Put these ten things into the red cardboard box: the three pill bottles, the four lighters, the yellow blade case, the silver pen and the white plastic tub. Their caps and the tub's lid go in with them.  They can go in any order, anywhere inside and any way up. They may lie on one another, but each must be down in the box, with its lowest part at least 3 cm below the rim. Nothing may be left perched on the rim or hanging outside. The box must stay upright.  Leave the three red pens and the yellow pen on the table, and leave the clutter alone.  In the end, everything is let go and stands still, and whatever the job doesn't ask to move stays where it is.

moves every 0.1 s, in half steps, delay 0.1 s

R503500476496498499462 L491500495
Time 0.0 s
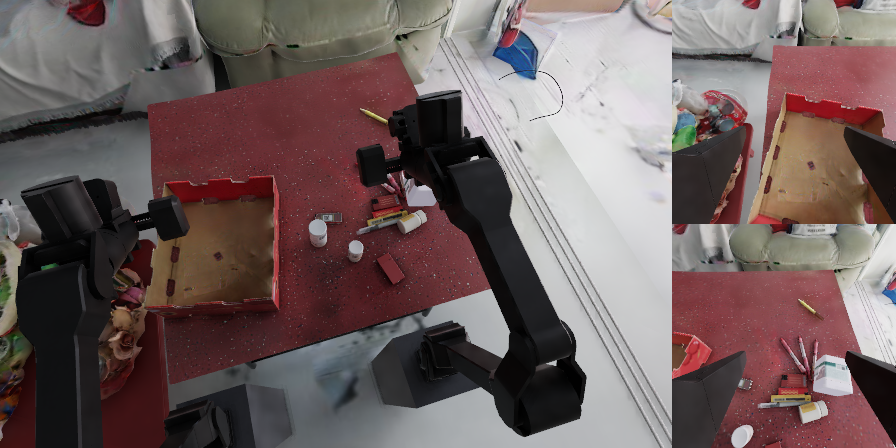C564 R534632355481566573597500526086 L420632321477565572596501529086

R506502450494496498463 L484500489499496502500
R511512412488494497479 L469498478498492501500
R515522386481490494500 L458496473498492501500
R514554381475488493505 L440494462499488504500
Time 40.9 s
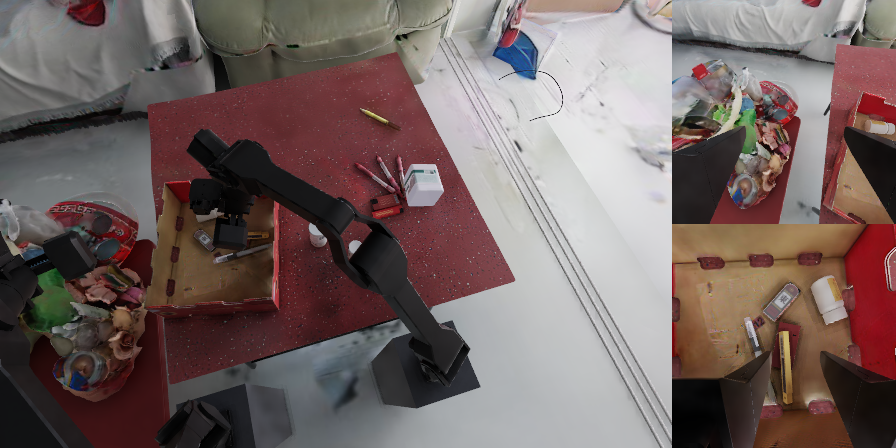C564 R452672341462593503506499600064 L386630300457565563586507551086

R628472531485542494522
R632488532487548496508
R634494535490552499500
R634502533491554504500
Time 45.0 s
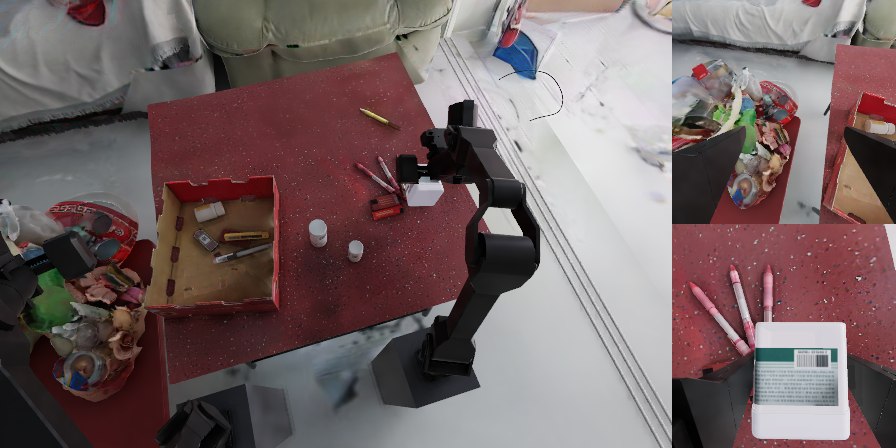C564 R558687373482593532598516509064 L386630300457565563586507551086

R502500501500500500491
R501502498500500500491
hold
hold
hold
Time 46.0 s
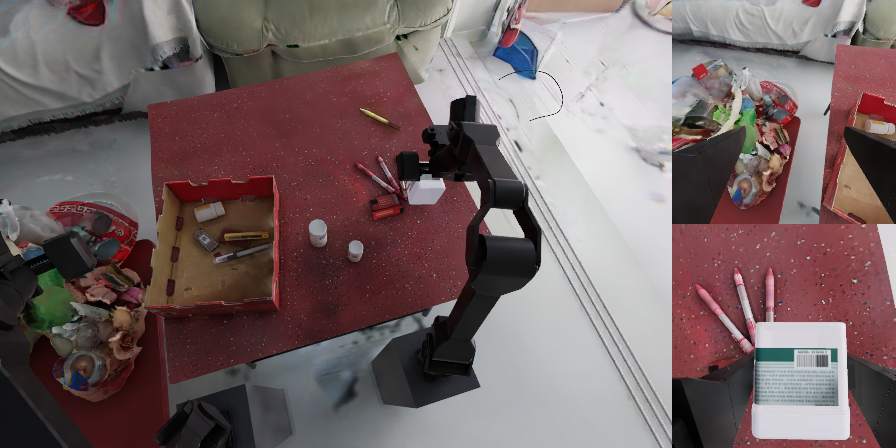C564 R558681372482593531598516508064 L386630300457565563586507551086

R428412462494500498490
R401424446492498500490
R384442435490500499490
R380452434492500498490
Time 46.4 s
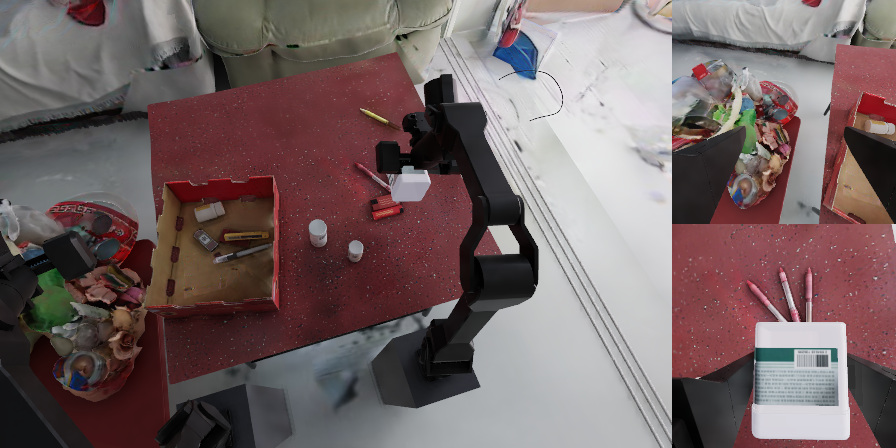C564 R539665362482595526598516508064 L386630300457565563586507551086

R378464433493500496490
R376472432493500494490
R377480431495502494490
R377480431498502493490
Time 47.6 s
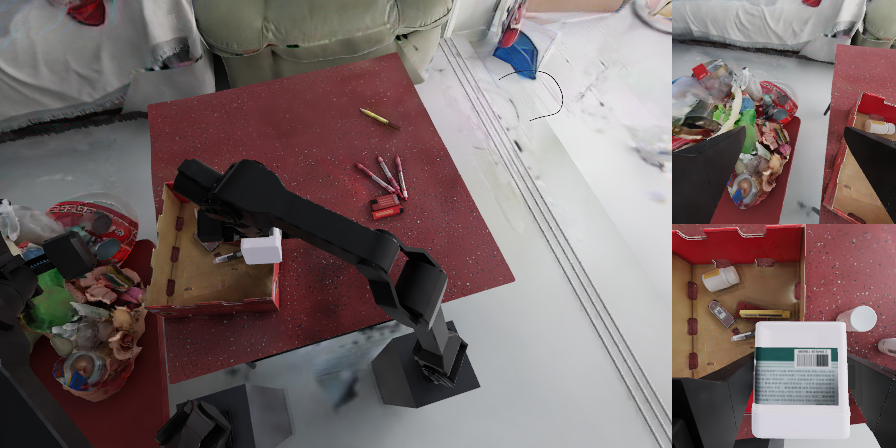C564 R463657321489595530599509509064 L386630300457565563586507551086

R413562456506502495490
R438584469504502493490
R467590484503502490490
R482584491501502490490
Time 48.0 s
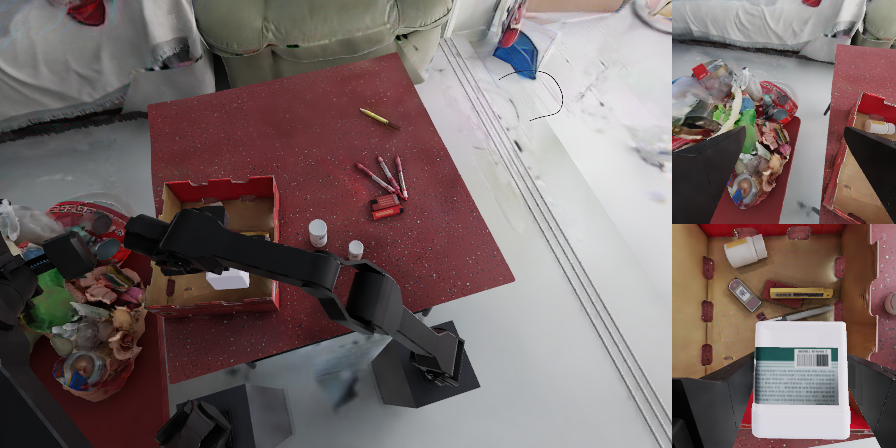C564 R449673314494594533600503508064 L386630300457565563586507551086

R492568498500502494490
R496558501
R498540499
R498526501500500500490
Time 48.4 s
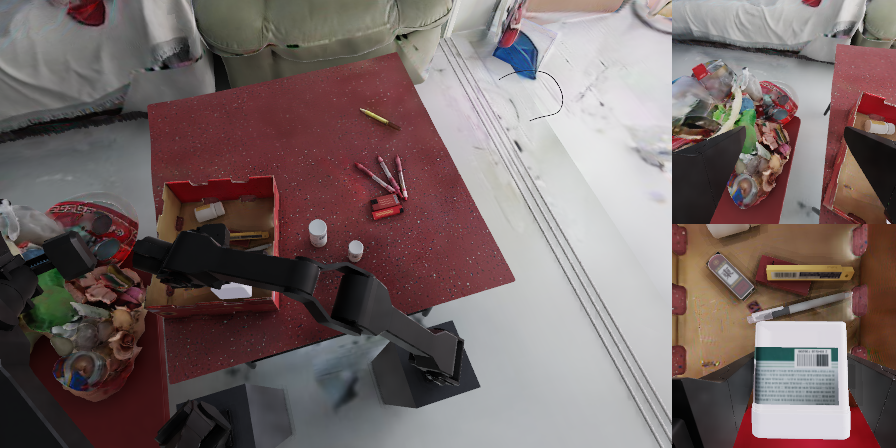C564 R449686313498594533600500507064 L386630300457565563586507551086

R498512499501500498522
R500502500500500500522
R500502500500500500516
hold
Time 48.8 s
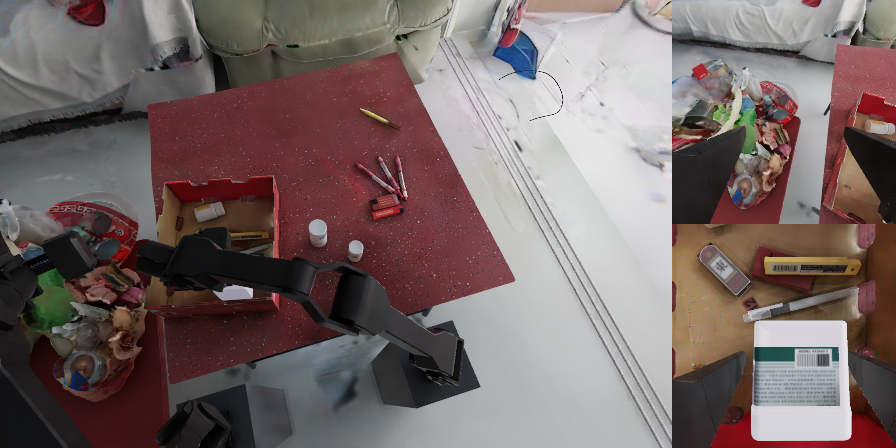C564 R449687313498594533600499507086 L386630300457565563586507551086

hold
R498496501
hold
hold
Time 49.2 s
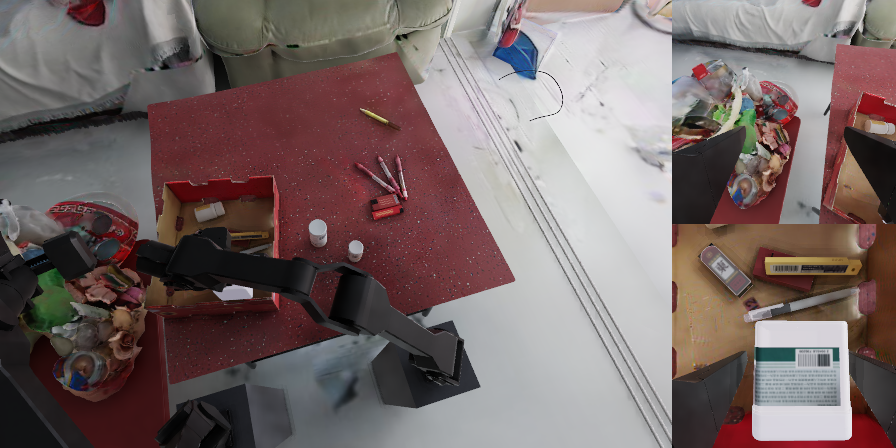C564 R448687313498594533600500507086 L386630300457565563586507551086

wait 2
R500478500
R500454500
R522422509
R549406518498498501500
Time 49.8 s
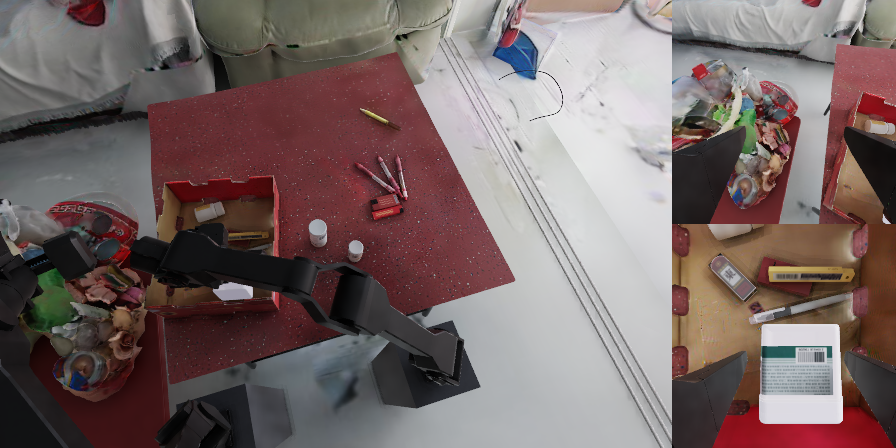C564 R450679314499594533600499506086 L386630300457565563586507551086

R586424535496496501500
R614450546494494500500
R629482552494492498500
R628492554496490501500
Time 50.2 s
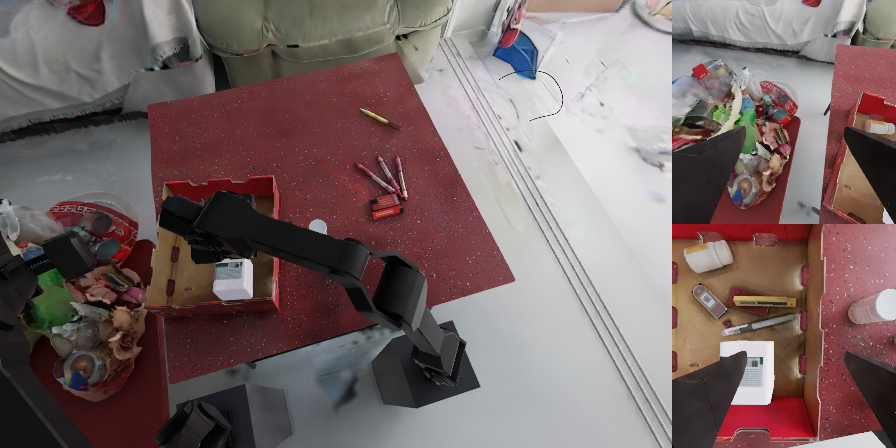C564 R471667323497596529600500510086 L386630300457565563586507551086

R630502555498490501500
R630504555498490501500
R630508553499490502500
R629512552501490502500
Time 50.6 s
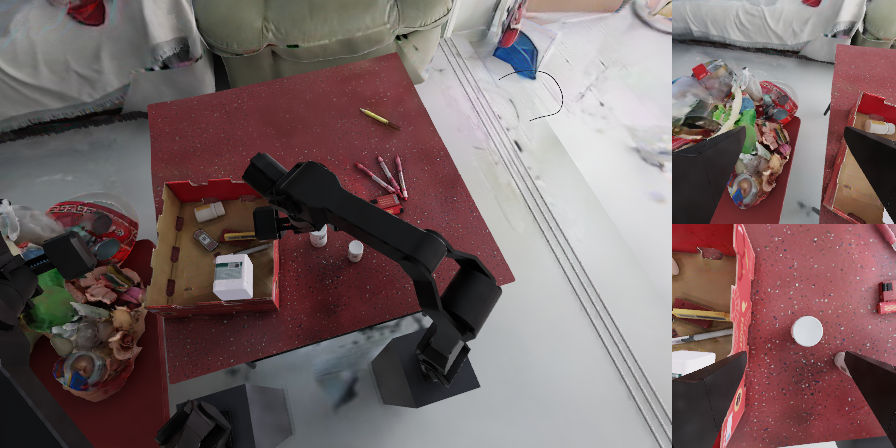C564 R497667333494596527599502517086 L386630300457565563586507551086

R628518554504490501500
R628524554504492501500
R624536553506492500500
R620546552507492498500
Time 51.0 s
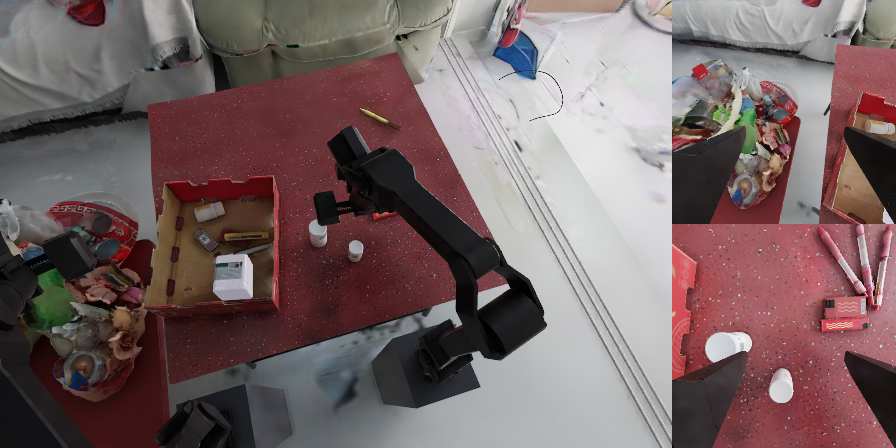C564 R523672345492595529598502522086 L386630300457565563586507551086

R593560540507494498500
R570566531507496498500
R537560517
R516546509
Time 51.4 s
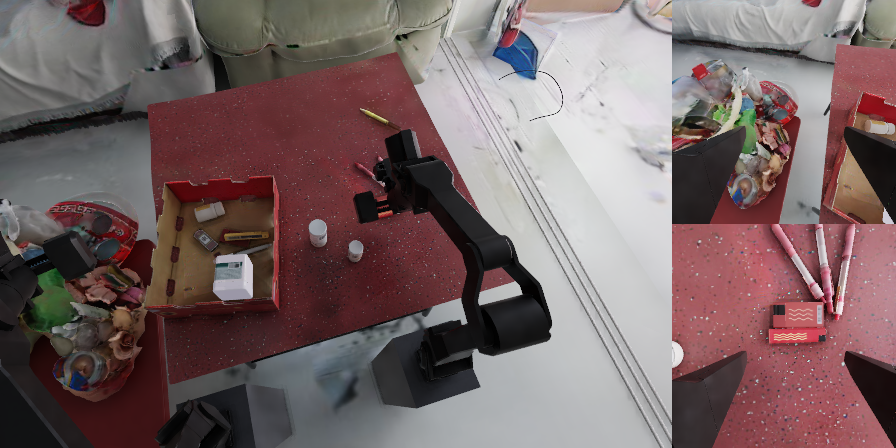C564 R539684351492594533597499525086 L386630300457565563586507551086

R501524502
R500508500
hold
hold
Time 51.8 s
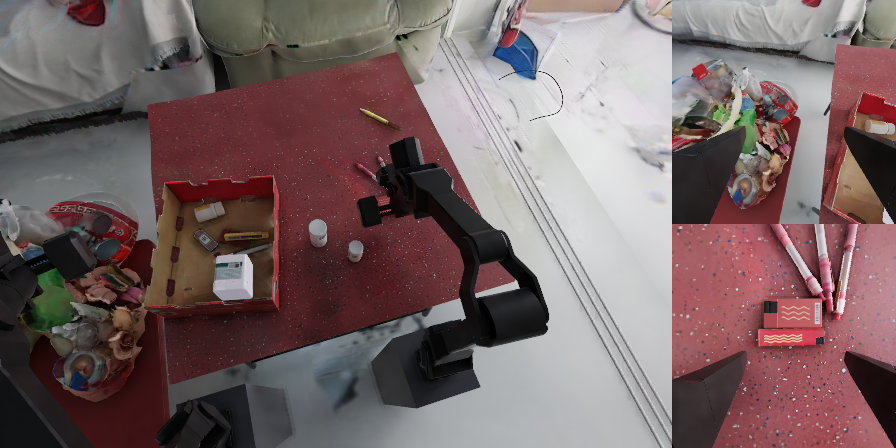C564 R539688351492594532597499526086 L386630300457565563586507551086

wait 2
R498508506499498502500
R496518513
R495530517
R495538517500496500500
R496536515
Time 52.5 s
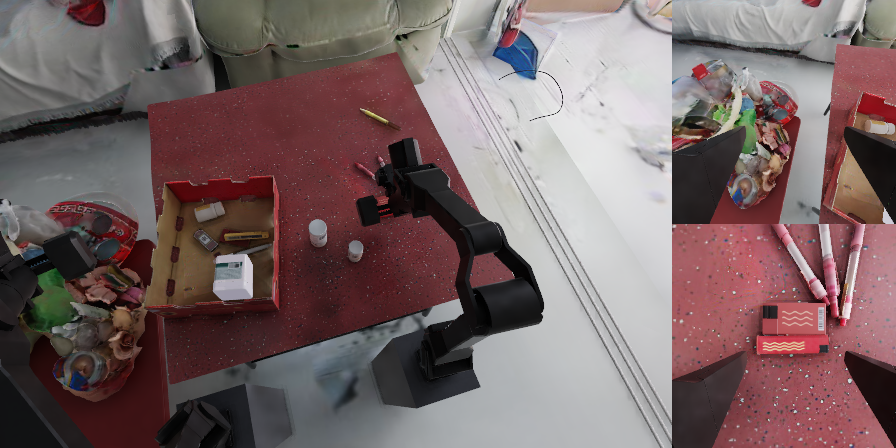C564 R538694354491594532596500527086 L386630300457565563586507551086

R497532512
R498522508
R499516504
R499506502500500500479
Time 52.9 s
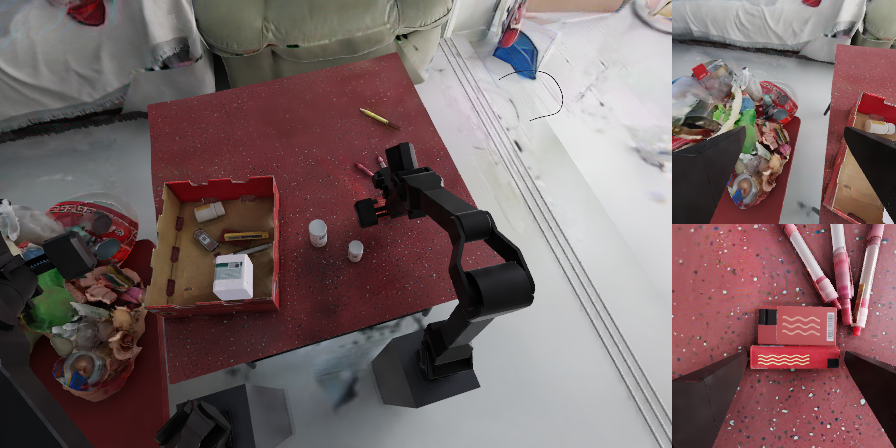C564 R537697355491594532596500528086 L386630300457565563586507551086

R500504500500500500479
R502504501500502500489
R500502500500500500491
R500502500500500500491
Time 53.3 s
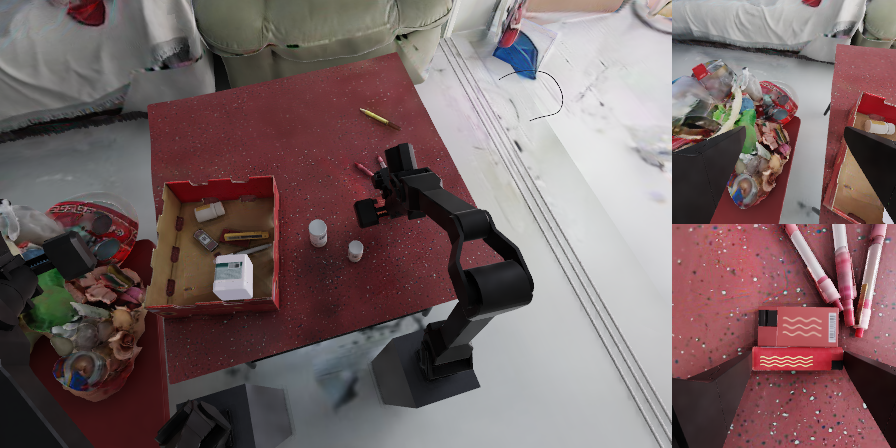C564 R537698356490594532596500528075 L386630300457565563586507551086

R500502500500500500491
hold
R501480498
R501460498
R484424499501496498490
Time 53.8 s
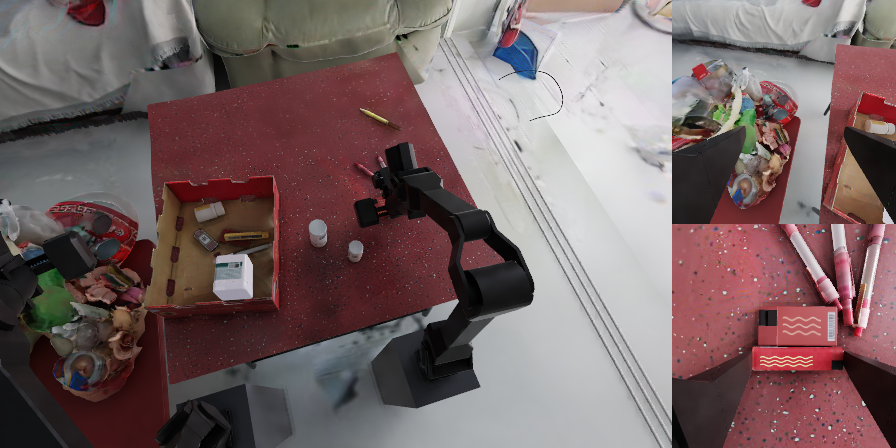C564 R537693355490594532596500528075 L386630300457565563586507551086

R466400496501494498490
R429398492499488502490
R403410488499484504490
R375430486501478504490
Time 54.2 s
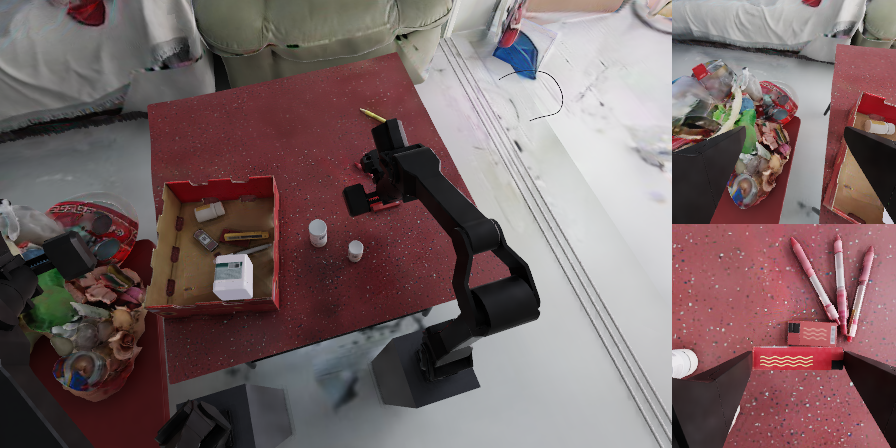C564 R525676354488594531594501535075 L386630300457565563586507551086

R365446485499478504490
R359462484499476502490
R359472484499476502490
R357480483500476500490
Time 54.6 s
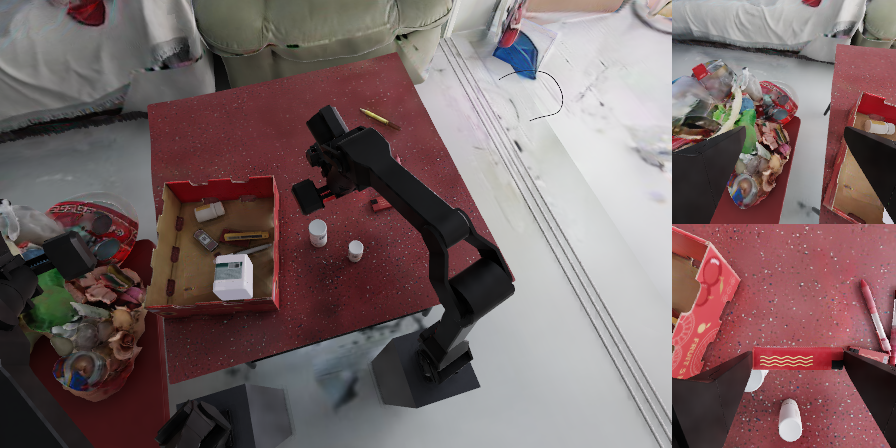C564 R493667351480594527585503552075 L386630300457565563586507551086

R356484485502474501490
R356490485504474501490
R354494485505476504490
R356508485510478509490
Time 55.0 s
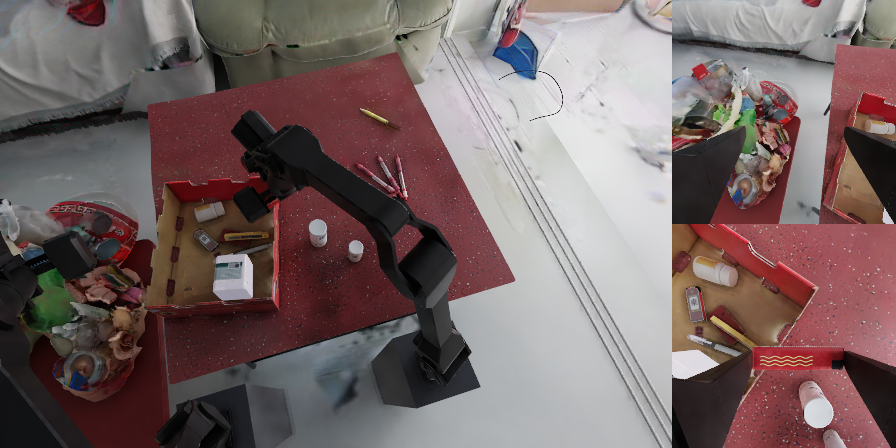C564 R464666347474593525574502567075 L386630300457565563586507551086

R360522486511480512490
R382548489508484509490
R404564493507488506490
R438576497502492499490
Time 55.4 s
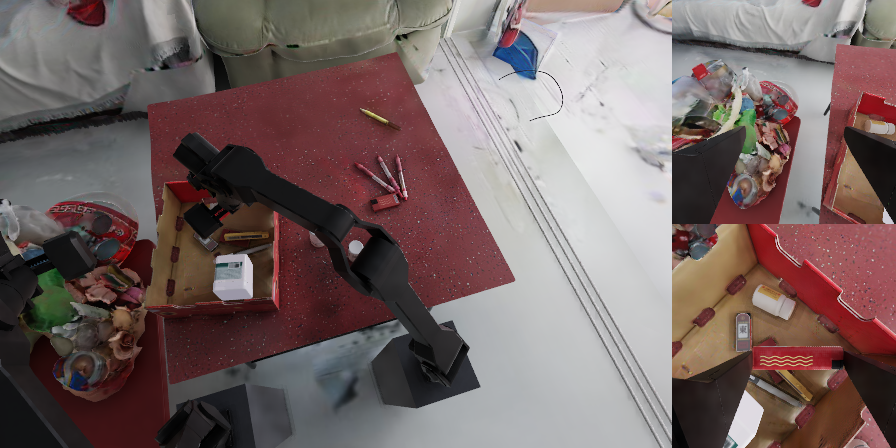C564 R443675345467591527567502574075 L386630300457565563586507551086

R461578497498494493490
R484566499494498492490
R493556502494500492490
R498540499496500493514
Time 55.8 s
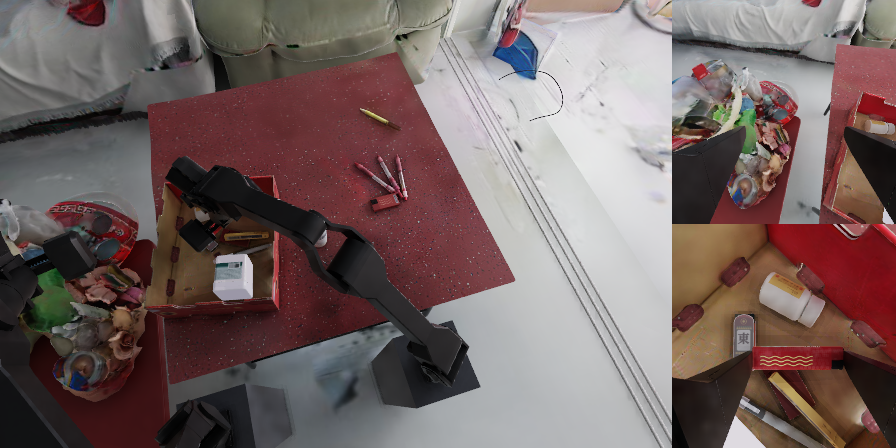C564 R439690345472593524566501575075 L386630300457565563586507551086

R498528499496500493512
R498512501497500497509
hold
hold
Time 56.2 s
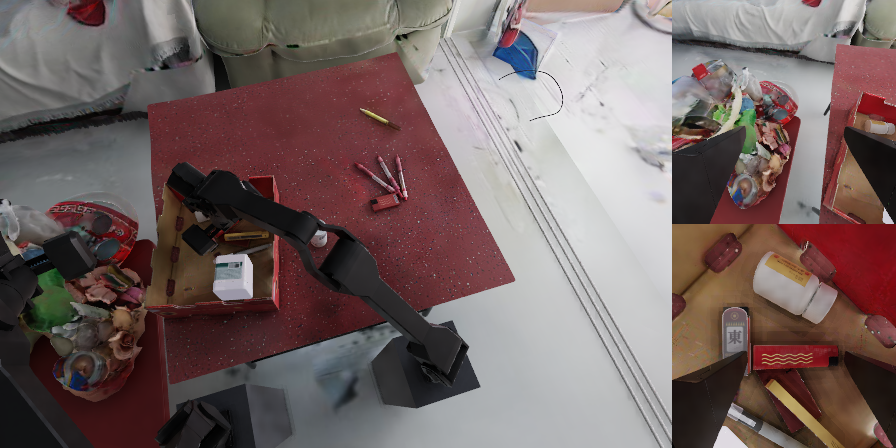C564 R439694345475594522566500575085 L386630300457565563586507551086

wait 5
R500478500503500505500
R502456499507500510500
R518418503509496511500
R534394506508494509500
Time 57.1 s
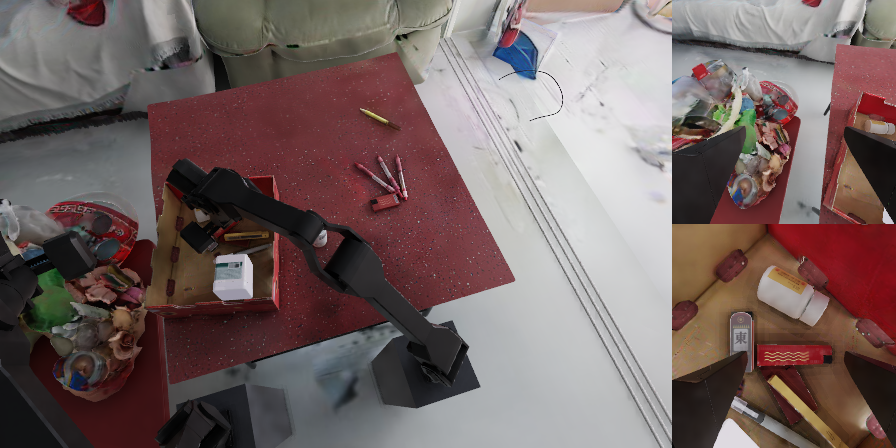C564 R440682345469592525565501576085 L386630300457565563586507551086

R569400512505486497466
R597418516503478490466
R619452520497470482480
R631474522494468479500
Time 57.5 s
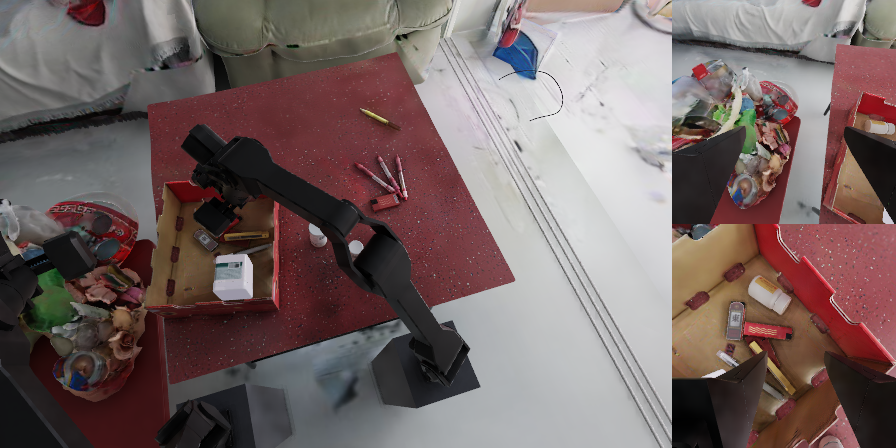C564 R460667349472594520552497585050 L386630300457565563586507551086

R636492521490464478500
R637500523485460479500
R635504523487458488500
R633506522492458493500
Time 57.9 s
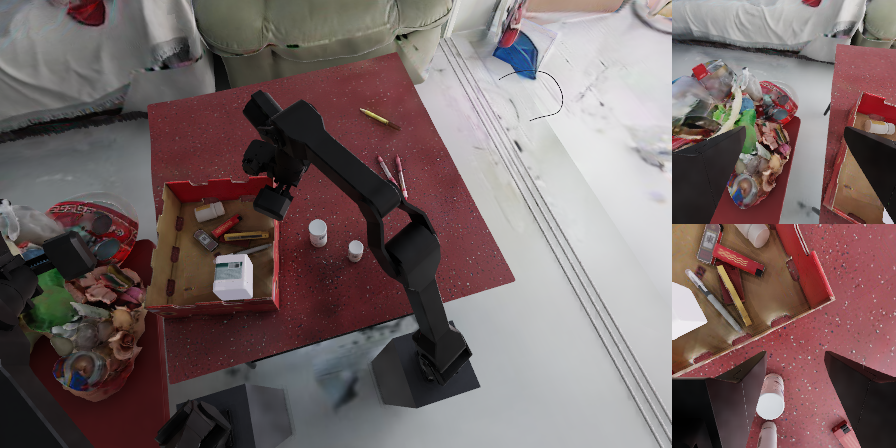C564 R487667354479598505526501596050 L386630300457565563586507551086

R633510522494458500500
R633514522495458503500
R633520524498462508500
R629524523499462510500
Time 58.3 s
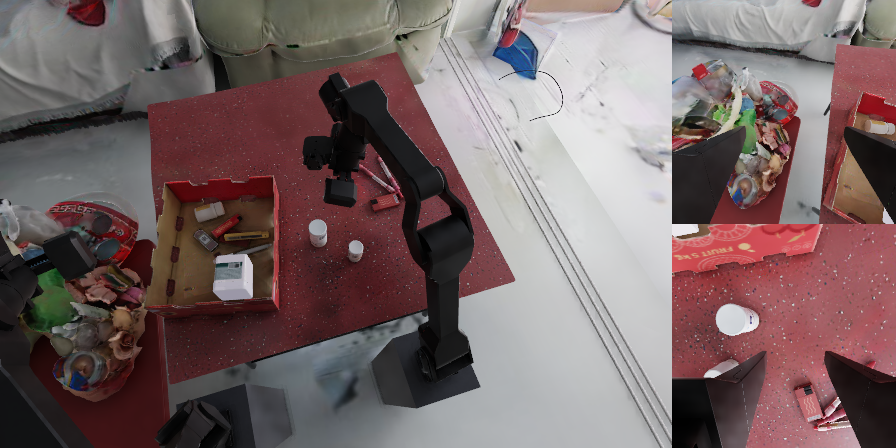C564 R511670358477597496502505600050 L386630300457565563586507551086

R625536522503466511500
R621546521505468512500
R593560517505476510500
R569564514504484507500
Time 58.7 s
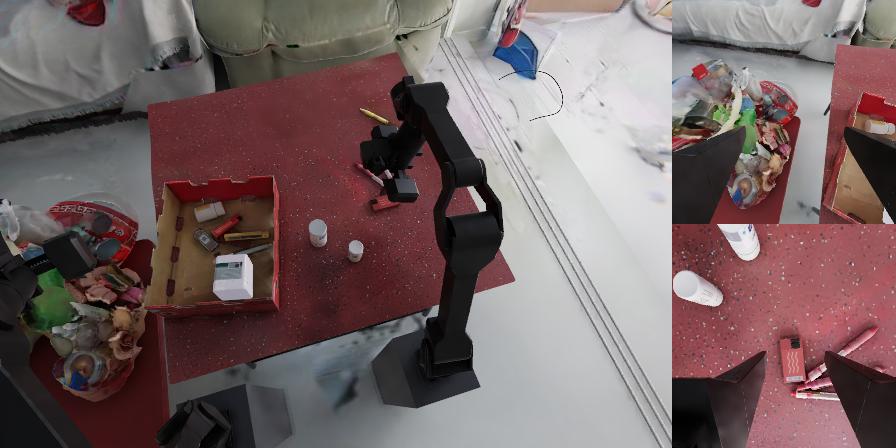C564 R536680363469595492478501598050 L386630300457565563586507551086

R533556508503490505500
R515544504501492502500
R504522501
R502508501
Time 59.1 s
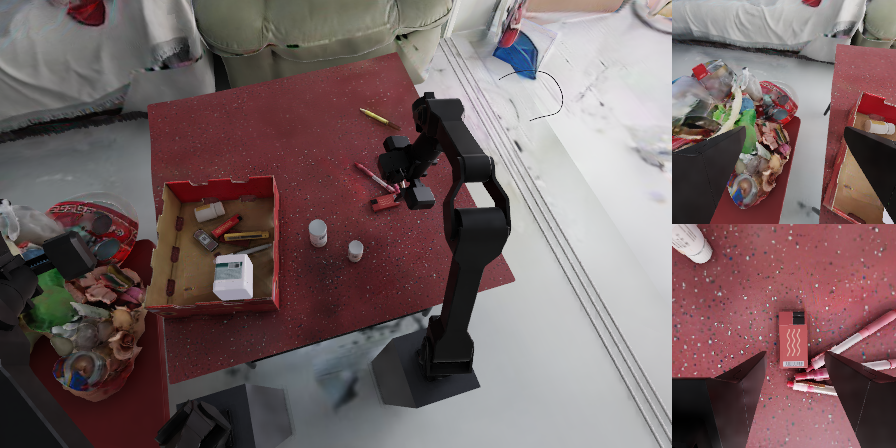C564 R539688363468594491475500597050 L386630300457565563586507551086

hold
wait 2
R497516497
R490530497
R485544496
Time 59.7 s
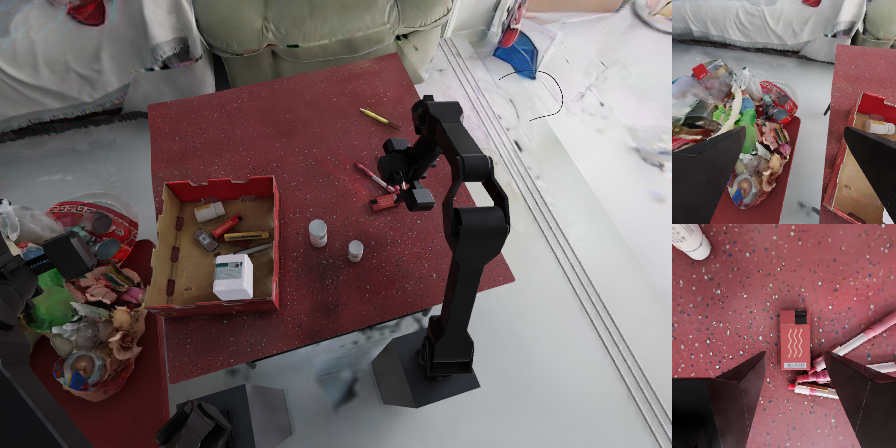C564 R538690363468594491474500597050 L386630300457565563586507551086

R484546497499498502500
R488536497
R492522498
R496510499500500500470
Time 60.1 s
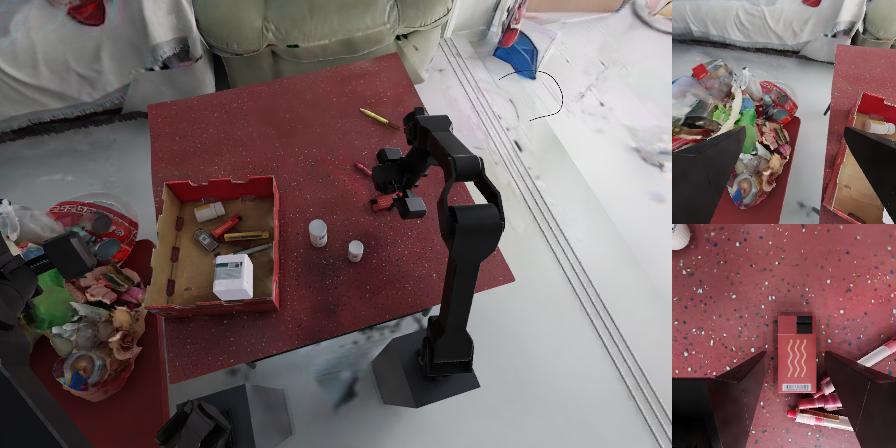C564 R536697362467594491473500596050 L386630300457565563586507551086

R498506499500500500470
R498504499500500500483
R501502498500500500490
R501502498500500500490
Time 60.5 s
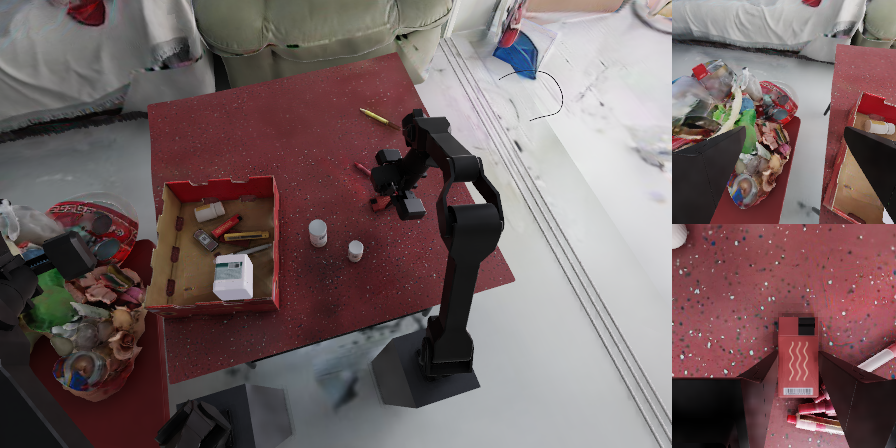C564 R535698362467594491473500596031 L386630300457565563586507551086

R500502500500500500490
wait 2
R498482499
R496464499
R484432497501504498490
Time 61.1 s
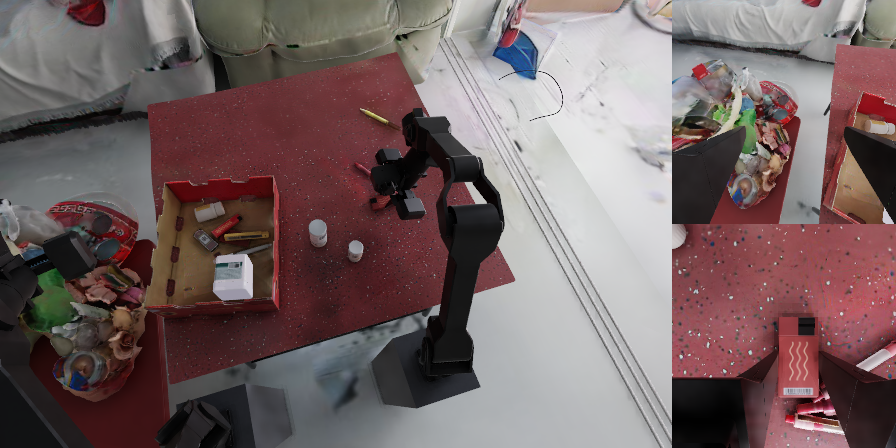C564 R535695363467594491473500596031 L386630300457565563586507551086

R472408490499508496490
R437406480500512494490
R415414471500514492490
R392432464500518492490
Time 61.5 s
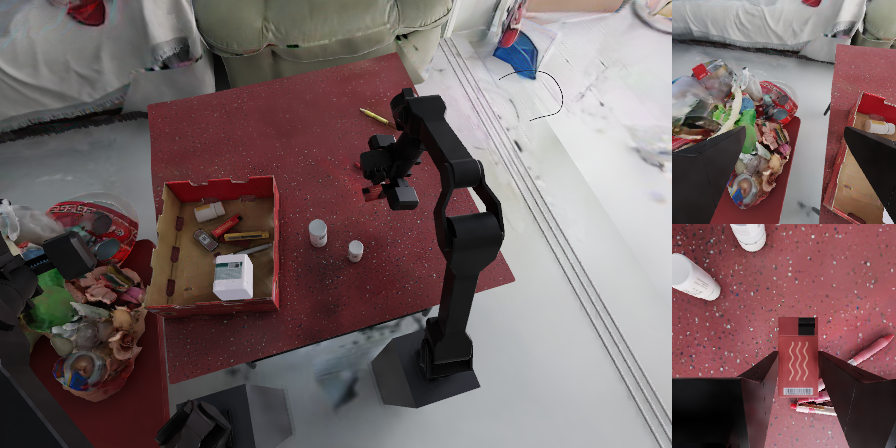C564 R524678359471595493481502598030 L386630300457565563586507551086

R384446462500520494490
R377462458501524496490
R373468459503524497490
R371474458504526499490
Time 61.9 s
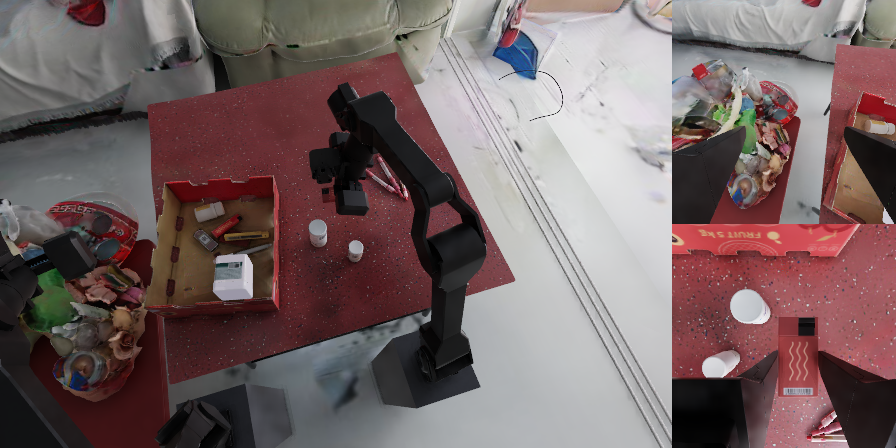C564 R496669350474597499498501600030 L386630300457565563586507551086

R372478460506528502490
R370486460505526504490
R368486459506528508490
R368488459505528510490
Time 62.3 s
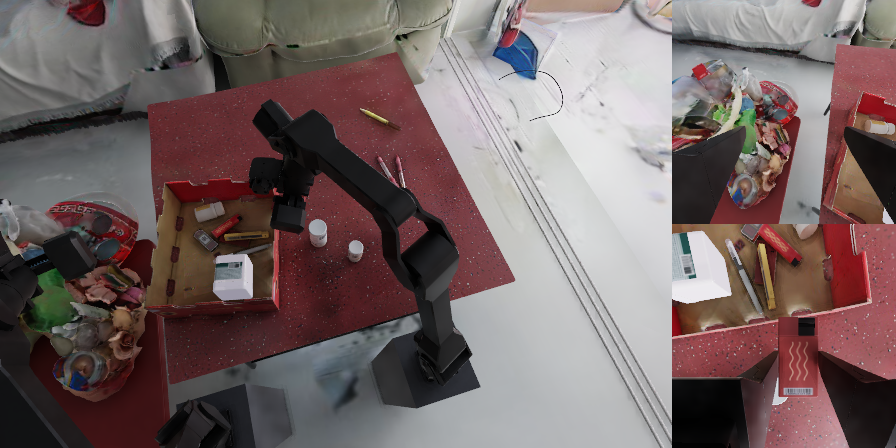C564 R473666342473596507514497599030 L386630300457565563586507551086

R368492459505526512490
R368498459505524518490
R369504462506524523490
R374518461506520523490
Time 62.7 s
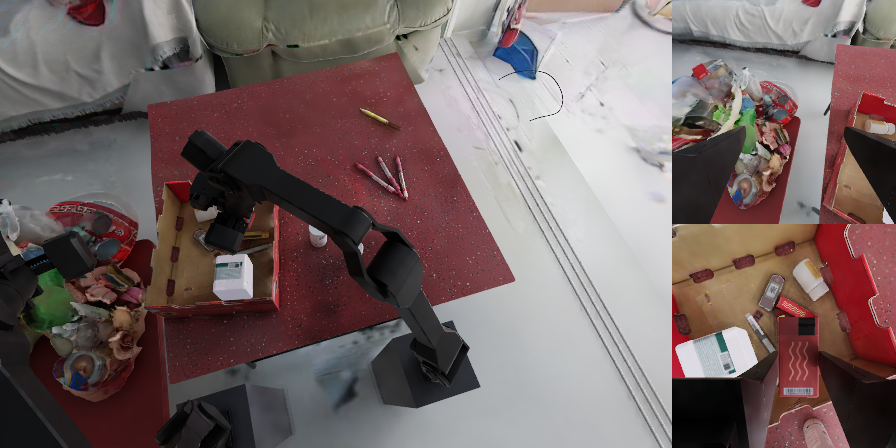C564 R446667334464592516532496595030 L386630300457565563586507551086

R380530463502518521490
R402552471499514516490
R423564478499512512490
R451570488499508504490
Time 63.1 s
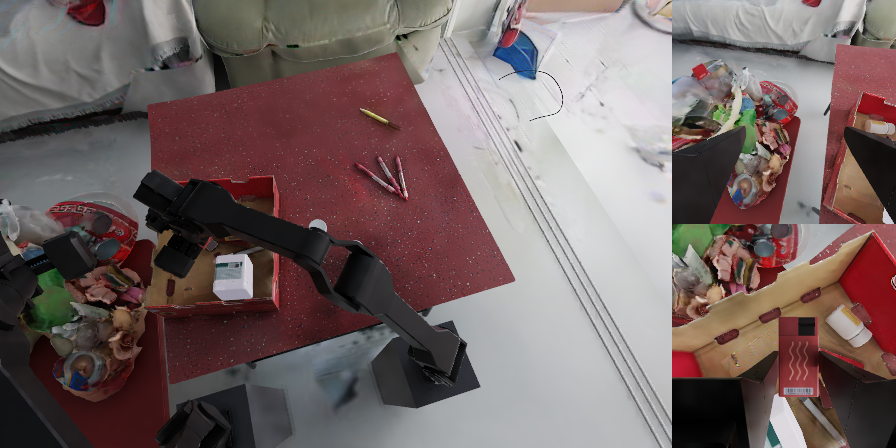C564 R426677328456587521542500591030 L386630300457565563586507551086

R469570493499504498490
R486560498498502493490
R494552500496502493490
R498536499497500495521
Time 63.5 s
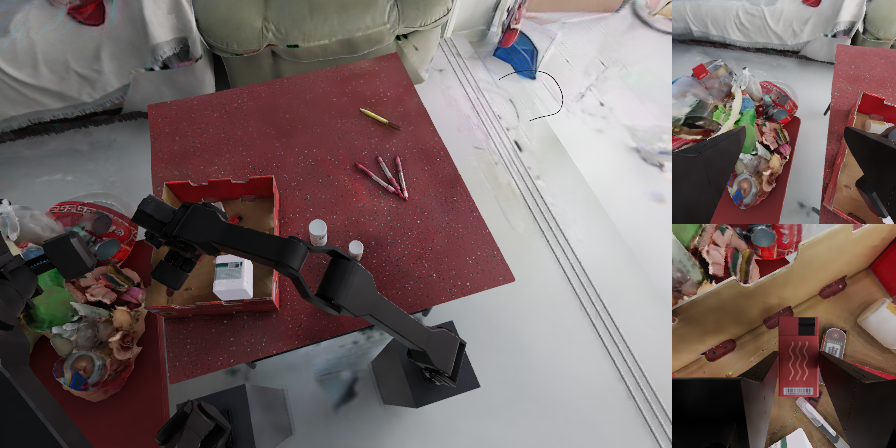C564 R422690326459589520544500590030 L386630300457565563586507551086

R499524502499500498521
R500510500500500500515
hold
hold
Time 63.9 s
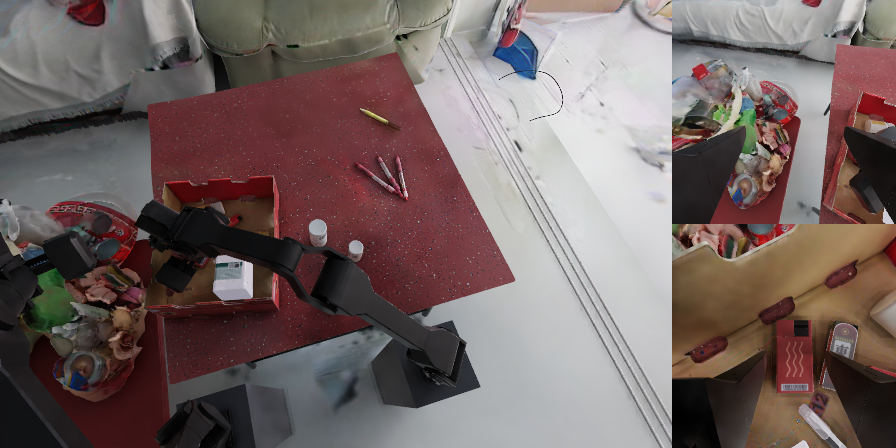C564 R422694326461590520544500590051 L386630300457565563586507551086

hold
hold
hold
hold
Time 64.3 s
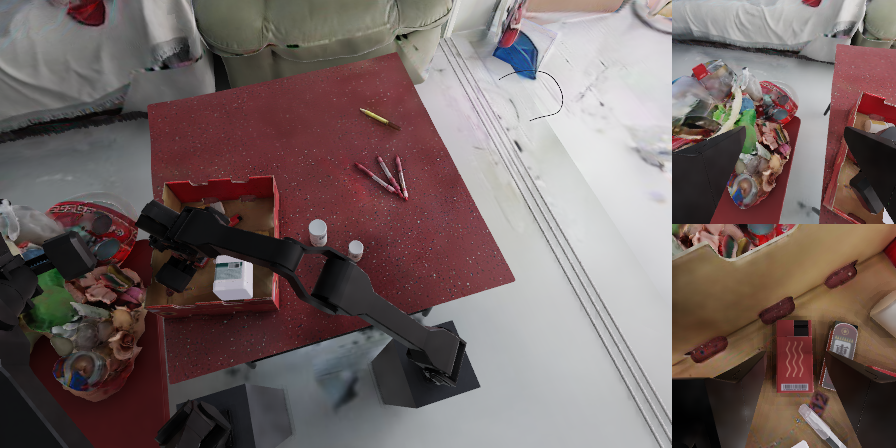C564 R422693326460590520544500590051 L386630300457565563586507551086

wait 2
R500476500501500502500
R502450501
R530420505502496501500
R556400508504490499500
R596414515501478490506
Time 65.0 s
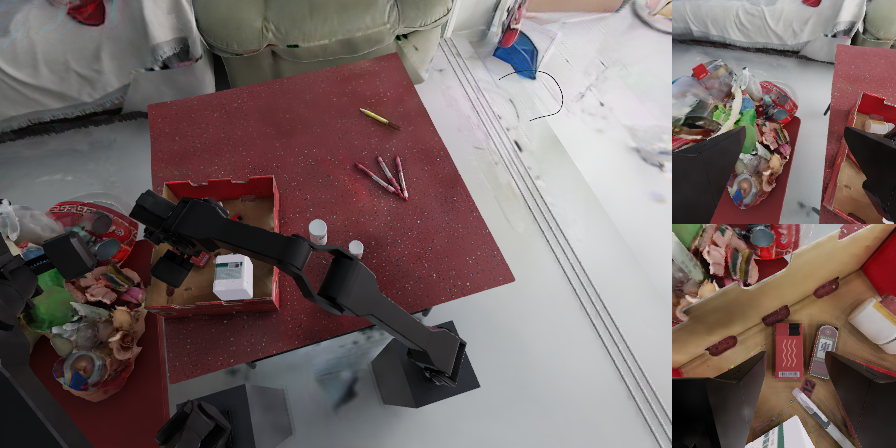C564 R429676328459589520540498592052 L386630300457565563586507551086

R620434516497470480506
R640462520496462478500
R644474521497456482500
R644486521495452488500
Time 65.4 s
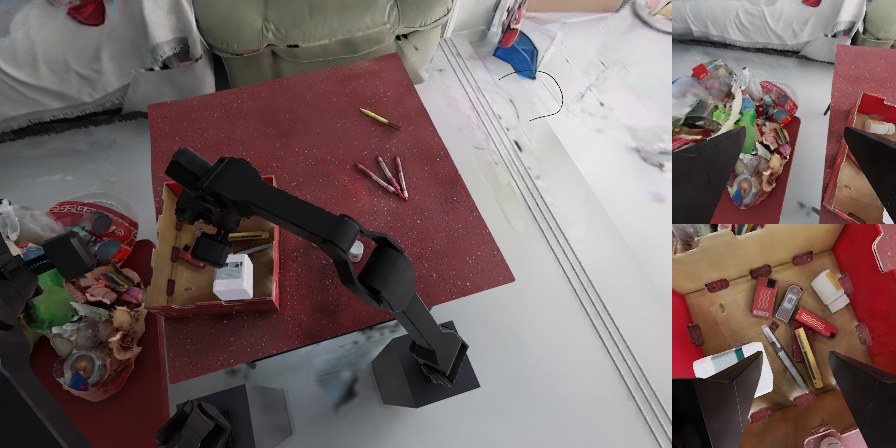C564 R453668332467594509518497598058 L386630300457565563586507551086

R646494522495452490500
R644500521497454497500
R646508522498458499500
R624524518499466502500
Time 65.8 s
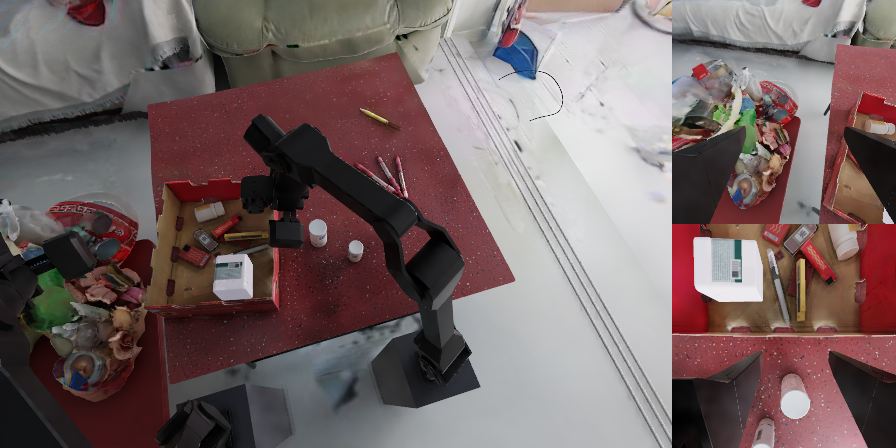C564 R483667336469595496486500599058 L386630300457565563586507551086

R602536515501474502500
R560542509499484504500
R530540505499490502500
R508524500
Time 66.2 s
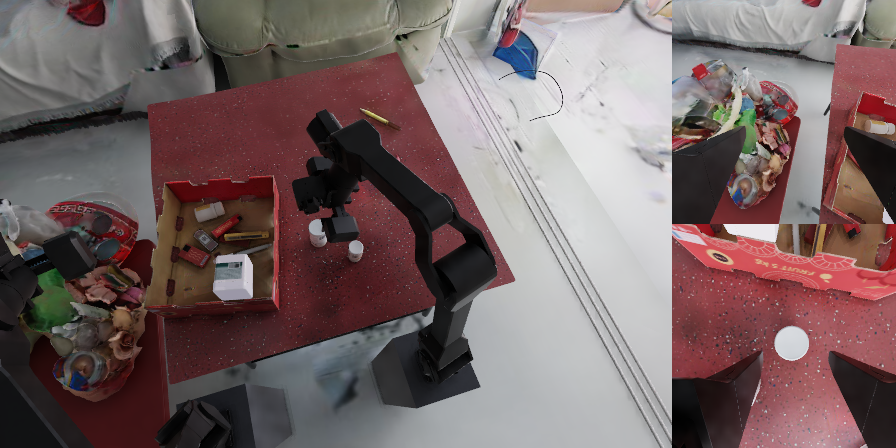C564 R497674338468594491473500596058 L386630300457565563586507551086

R502510499
hold
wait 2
R496518499499498502500
R492534500
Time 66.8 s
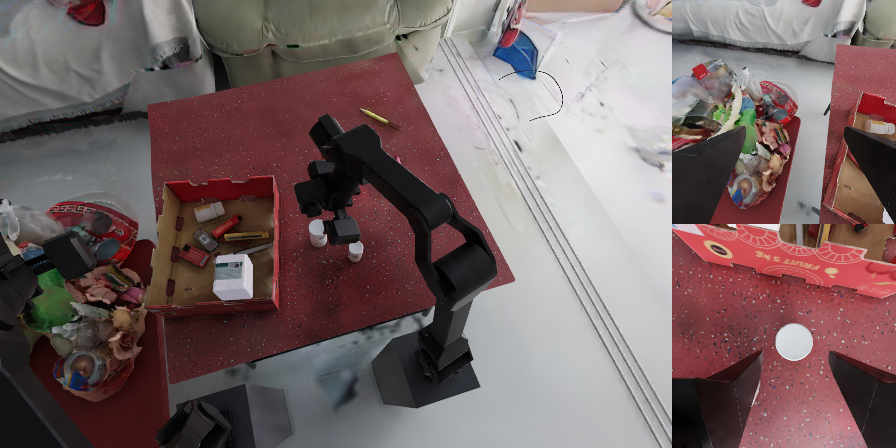C564 R497676338468594491473500596058 L386630300457565563586507551086

R486542498
R482544497
R486532498
R490522497
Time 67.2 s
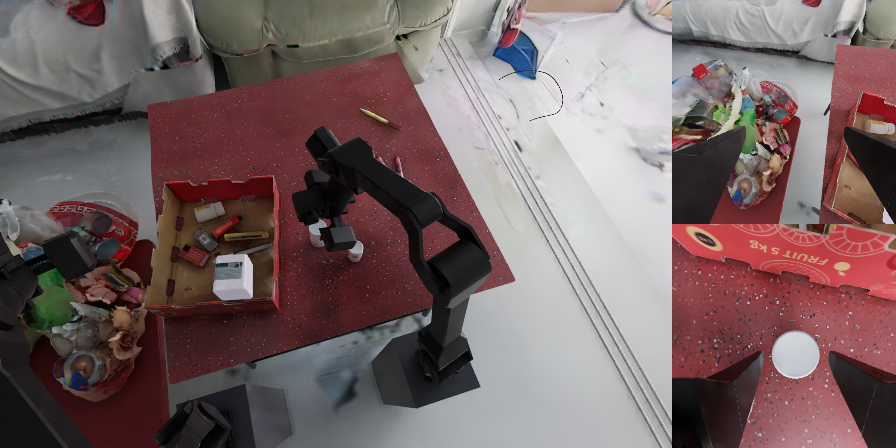C564 R494684338467594490472500596058 L386630300457565563586507551086

R496512499500500500469
R498506499500500500469
R500502500500500500483
R500502500500500500490
